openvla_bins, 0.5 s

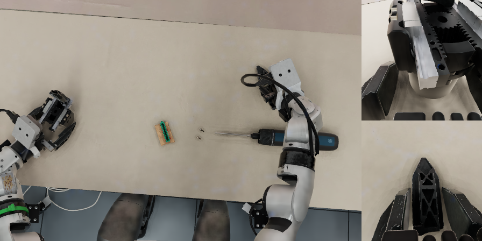R 200 -88 1031, -32 -49 81, 91 -41 10, 33. L -270 -10 1011, 62 -66 42, 76 63 -15, 66. Camera 1010, 0 -19 -98

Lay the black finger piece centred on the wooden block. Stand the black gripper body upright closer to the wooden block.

128 128 127 128 128 128 0 128 128 127 129 128 127 35
